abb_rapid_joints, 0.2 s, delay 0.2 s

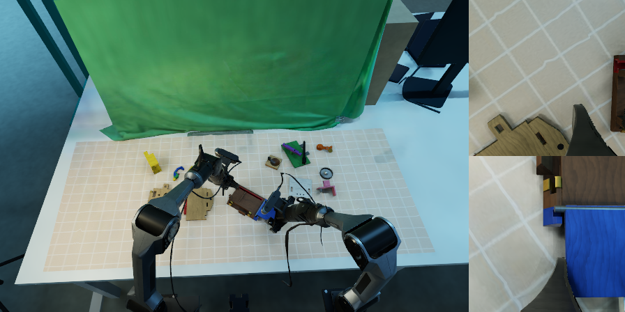R joints 27 101 -41 63 14 -90, 300 -96 21, 32 39 -86, 83 -55 6, 59. L joints -30 115 -90 -1 52 7, 411 80 78, 24 -15 -96, -54 -84 0, 34. Camera -112 33 1027, 56 0 -83, -2 -100 -2
T_ROB_R: MoveAbsJ [26.5,100.8,-41.3,62.5,14.0,-89.7], vmax, fine, tool0;
T_ROB_R: g_MoveTo 58.9;
T_ROB_L: MoveAbsJ [-30.4,114.8,-89.6,-1.3,51.6,6.6], vmax, fine, tool0;
T_ROB_L: g_MoveTo 33.5;

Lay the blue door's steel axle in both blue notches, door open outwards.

T_ROB_R: MoveAbsJ [27.5,99.9,-41.7,54.1,13.9,-79.4], vmax, fine, tool0;
T_ROB_R: g_MoveTo 17.6;
T_ROB_L: g_MoveTo 33.2;
